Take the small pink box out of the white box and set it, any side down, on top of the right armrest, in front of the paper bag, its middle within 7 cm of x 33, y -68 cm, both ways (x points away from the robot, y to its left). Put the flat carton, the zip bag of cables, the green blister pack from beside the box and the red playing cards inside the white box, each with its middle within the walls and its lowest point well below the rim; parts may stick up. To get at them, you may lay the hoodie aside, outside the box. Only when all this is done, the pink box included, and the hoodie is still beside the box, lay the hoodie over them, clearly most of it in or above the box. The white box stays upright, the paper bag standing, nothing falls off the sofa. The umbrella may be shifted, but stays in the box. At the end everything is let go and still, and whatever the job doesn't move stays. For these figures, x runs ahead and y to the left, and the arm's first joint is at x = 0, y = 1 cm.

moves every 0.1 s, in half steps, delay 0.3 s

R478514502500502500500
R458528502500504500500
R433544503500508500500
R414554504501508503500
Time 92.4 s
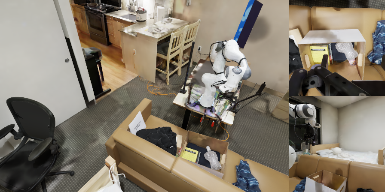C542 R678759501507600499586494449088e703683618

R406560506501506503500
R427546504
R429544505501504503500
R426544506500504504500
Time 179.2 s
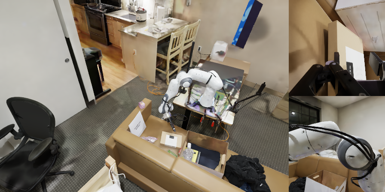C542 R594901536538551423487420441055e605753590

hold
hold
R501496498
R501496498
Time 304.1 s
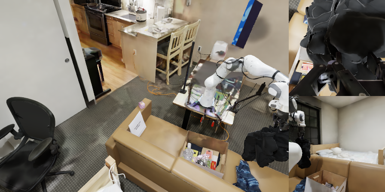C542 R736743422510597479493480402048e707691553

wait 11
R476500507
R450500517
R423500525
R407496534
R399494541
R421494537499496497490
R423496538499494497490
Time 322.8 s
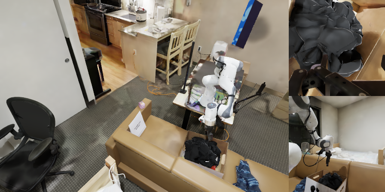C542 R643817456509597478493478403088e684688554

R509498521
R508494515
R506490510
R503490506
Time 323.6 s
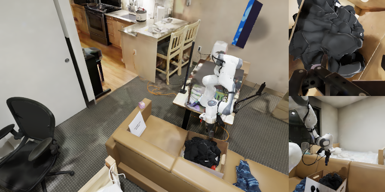C542 R645815460511597478493479402088e684686558

hold
hold
hold
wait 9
R500498496
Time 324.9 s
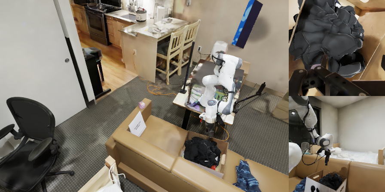C542 R645815460511597478493479402088e684686559

R500498496
R500498496
hold
hold
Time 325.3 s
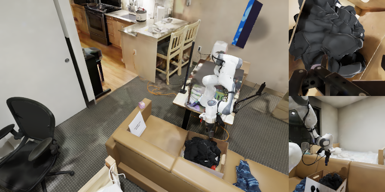C542 R645815460511597479493479402088e684686559

hold
hold
hold
hold
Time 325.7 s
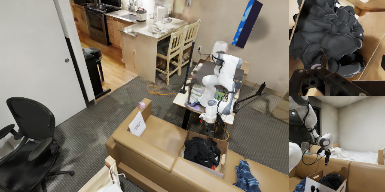C542 R645815460511597478493479402088e684686559

hold
hold
hold
hold
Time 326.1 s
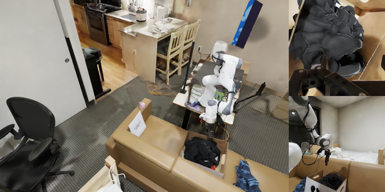C542 R645815460511597479493479402088e684686559

done
